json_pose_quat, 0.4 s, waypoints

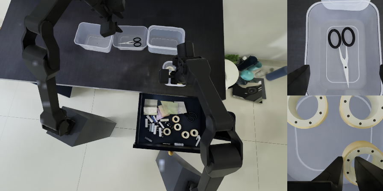R 418 -61 26, 17 6 -98, 38 -92 1, 8. L 498 267 144, 24 -42 -88, -91 -41 -6, 63. Camera 148 -13 675, 20 10 -98, 44 -90 0
{"right": {"position": [0.418, -0.061, 0.026], "rotation": [0.013, -0.977, -0.194, -0.092], "gripper": 0.008}, "left": {"position": [0.498, 0.267, 0.144], "rotation": [0.111, 0.809, -0.534, 0.221], "gripper": 0.063}}

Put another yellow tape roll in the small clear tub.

{"right": {"position": [0.418, -0.061, 0.027], "rotation": [0.011, -0.977, -0.194, -0.089], "gripper": 0.024}, "left": {"rotation": [0.111, 0.809, -0.533, 0.221]}}
